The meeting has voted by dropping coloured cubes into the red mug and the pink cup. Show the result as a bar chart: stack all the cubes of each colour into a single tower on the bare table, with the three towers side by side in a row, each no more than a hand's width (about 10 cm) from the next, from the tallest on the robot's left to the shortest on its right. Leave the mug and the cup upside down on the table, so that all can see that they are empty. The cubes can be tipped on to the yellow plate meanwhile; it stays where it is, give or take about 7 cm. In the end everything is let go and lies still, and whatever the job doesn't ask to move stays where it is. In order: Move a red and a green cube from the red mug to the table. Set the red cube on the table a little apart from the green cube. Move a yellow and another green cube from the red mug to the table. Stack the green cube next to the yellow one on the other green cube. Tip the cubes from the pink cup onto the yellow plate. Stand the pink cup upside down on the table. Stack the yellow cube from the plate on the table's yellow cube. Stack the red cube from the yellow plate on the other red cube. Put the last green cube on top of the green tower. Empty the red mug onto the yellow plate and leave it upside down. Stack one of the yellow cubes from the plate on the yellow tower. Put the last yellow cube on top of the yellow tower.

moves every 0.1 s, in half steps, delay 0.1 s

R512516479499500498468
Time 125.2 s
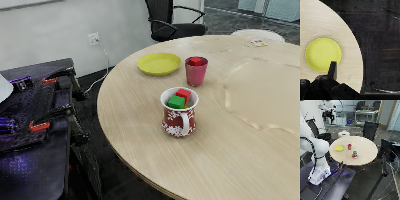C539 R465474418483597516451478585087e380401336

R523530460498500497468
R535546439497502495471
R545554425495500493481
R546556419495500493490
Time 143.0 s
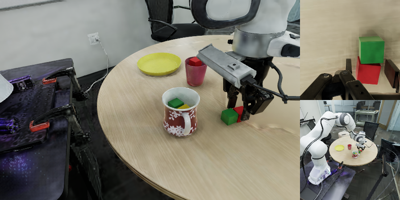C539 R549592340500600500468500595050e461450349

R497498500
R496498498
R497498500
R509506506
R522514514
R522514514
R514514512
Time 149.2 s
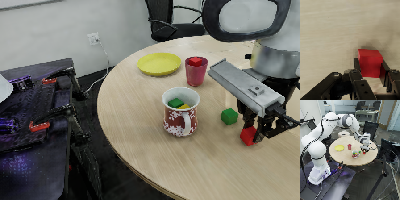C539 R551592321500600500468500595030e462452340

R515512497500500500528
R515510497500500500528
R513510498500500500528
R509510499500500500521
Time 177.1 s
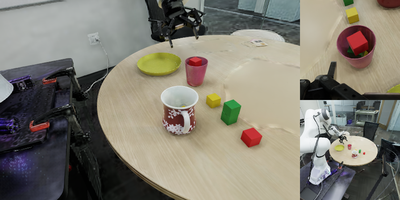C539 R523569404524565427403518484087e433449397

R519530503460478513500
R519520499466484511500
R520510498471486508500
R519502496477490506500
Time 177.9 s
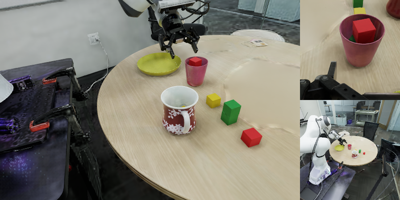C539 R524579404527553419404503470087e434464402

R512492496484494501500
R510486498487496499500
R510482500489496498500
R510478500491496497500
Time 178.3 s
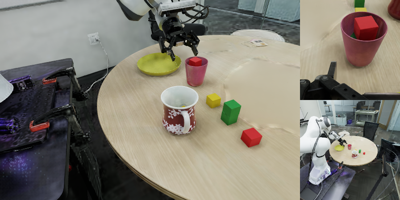C539 R524581403527551418405500469087e435467403

R509478499491498497500
R506482498492498499500
R503490500
hold
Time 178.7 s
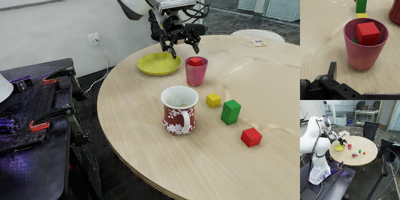C539 R525578403528548417405500468087e435467403

hold
hold
hold
hold
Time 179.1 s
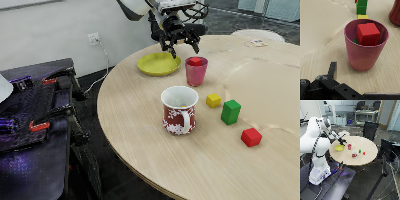C539 R525578403529547416405499467087e434468403

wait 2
R508510480
R516520460
R525534441
R528542435
R524540447
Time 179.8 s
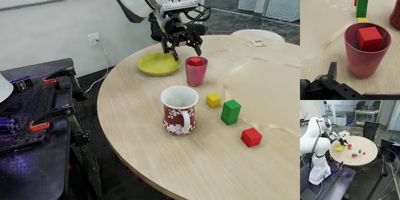C539 R528580397528545415405499468087e436470402

R519536457507498500500
R515530465506498498500
R511526470506498498500
R508522480506498498500
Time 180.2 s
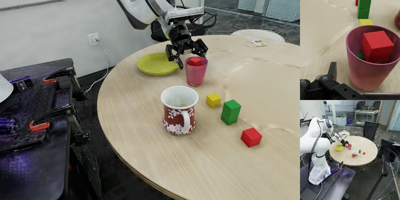C539 R530584392527545415405498468087e438471401

R503520481506498498500
R502518482508498497500
R501518480508498497500
R501518477508498497500
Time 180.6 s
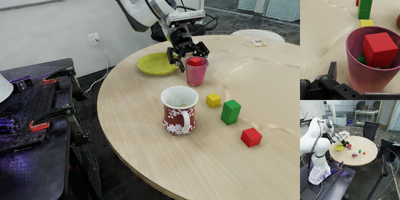C539 R531585389528544415405497468087e439472400

R498518477508500497500
R498516477508500497500
R499514484508500497500
R498512490508500497500
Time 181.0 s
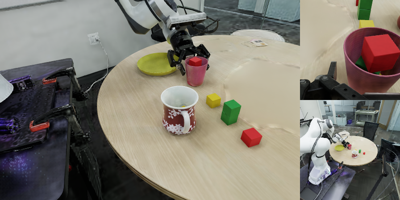C539 R531587386528544415405497468087e439472400

R498510494509500496500
R498508497508500494500
R498508497508500494500
R497508495508500497500
R497504495506500498500
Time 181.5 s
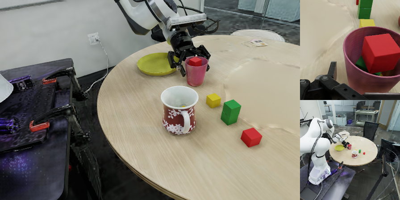C539 R532588386528545415405498467087e440471400

R497500495
R496496498
R497494500
R498496501
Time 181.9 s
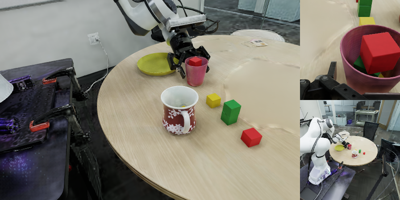C539 R531588385529547416405500467087e440470399

hold
hold
hold
R498504501
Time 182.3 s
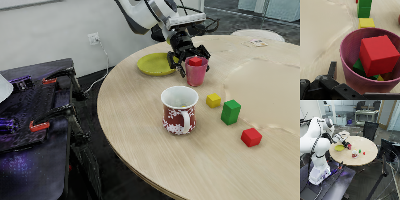C539 R531588385529547416405499467087e440469399

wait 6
R503502500500500500460
R503502500500500500460
R503502500500500500460
R503502500500500500460
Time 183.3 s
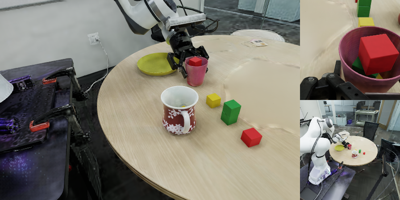C539 R531588385529547416405499467072e440469399

R503502500500500500460
R503502500500500500460
R503502500500500500460
hold
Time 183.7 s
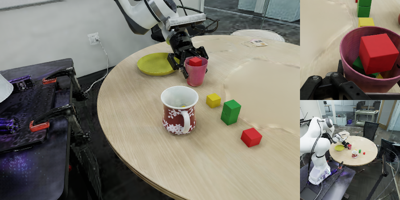C539 R531588385529547416405499467068e440469399

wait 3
R501476502
R501448502
R484432526513500505490
R464420550525500512490
R441426566531500517490
R424438573535500519490
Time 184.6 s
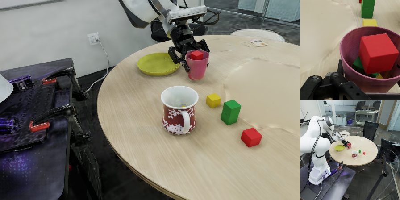C539 R532582390529552420406501466068e439464398

R416454568534502520490
R412468566531502520490
R412476563528502519490
R414480562525500519490
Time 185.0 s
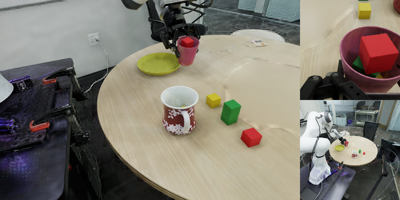C539 R524576403527565429406501466068e436452396

R415484564525500519490
R416484565525500519490
R421484565524502517490
R422486566526502516490
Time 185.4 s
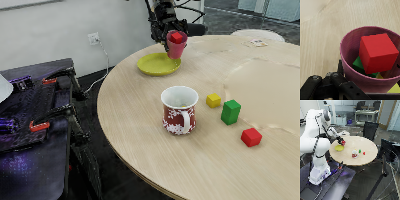C539 R515575415523574437406500466068e434446394

R420488568526500516490
R421490565524500517490
R421492565525500519490
R420494568527500518490
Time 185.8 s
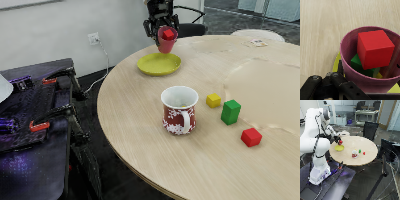C539 R507575427519582447406500465068e432443393

R424494565527500518490
R424498563535498522490
R425502560542498525490
R442500533547498526490
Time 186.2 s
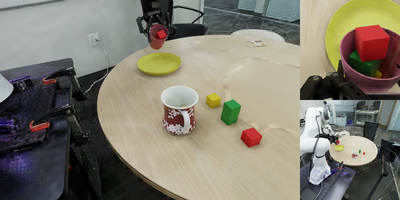C539 R498576440514591460406499465068e432441392

R459494507548498527490
R473492485550498526490
R477490474549498525490
R477492470550496523490
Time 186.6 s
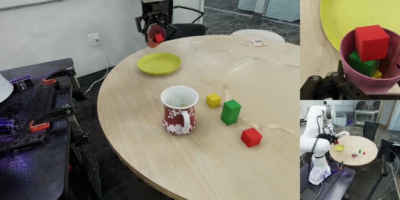C539 R496578445503599484407497464068e437437384

R473494472550496523490
R470496475550496523490
R471498476549496522490
R474502479549496522490
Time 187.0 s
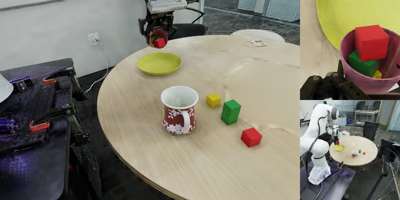C539 R497578441490599513407495463068e446436368

R474508484548496520490
R476514487549496522490
R477518492551496521490
R478516496551496521490
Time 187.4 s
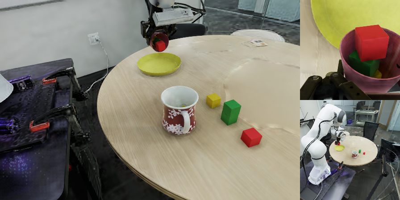C539 R497577439481592534408495461068e453438353

R477512499554496521490
R475506503554496521490
R470502506553496524490
R467498508554494526490
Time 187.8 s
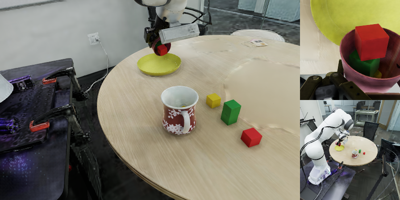C539 R498578436474579555408498460068e460448333

R469494512554492526490
R471492515557492526490
R473488517557494526490
R473486517557494526490
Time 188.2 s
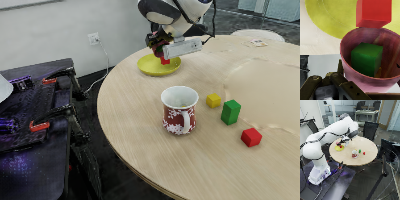C539 R498576433465558574409498459068e462464315

R473484517557494526490
R473484517557492526490
R474484518556494524490
R472488522543494519490
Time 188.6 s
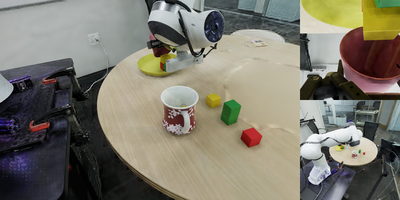C539 R499574431460534585409499458068e461478306

R471492528530494511490
R467492530517494507490
R465490530512492506490
R462488526508490504490
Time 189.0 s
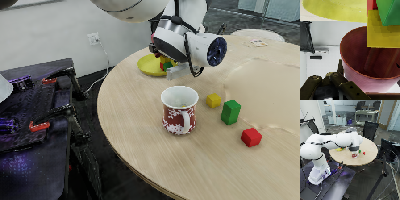C539 R500574431460525588409500459068e460486303

R462492522508490504490
R468498517505492504490
R476504512
R485508503
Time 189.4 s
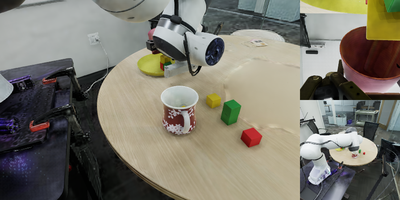C539 R496572435457520588410500456068e461486305

R492508496
R500506493
R503502493
R502500496
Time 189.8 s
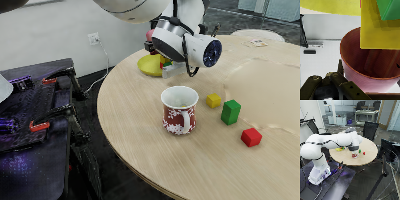C539 R495573435456520588411500455068e461487305

hold
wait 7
R494474509489500495490
R488450521482500491490
R504430524467500484490
